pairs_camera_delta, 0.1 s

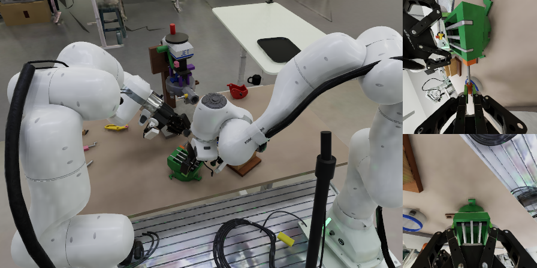R -39 123 1061, -22 63 74, -53 57 -64, 73. L -39 2 1140, 77 59 26, -53 35 77, 15. Camera 834, 0 -75 -66

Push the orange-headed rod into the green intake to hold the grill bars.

R: position x=+0 y=+0 z=+0 rotation rx=+0.0 ry=+0.0 rz=-0.1 grip=-40 | L: position x=-3 y=+4 z=-3 rotation rx=+0.0 ry=+0.0 rz=+0.1 grip=-15
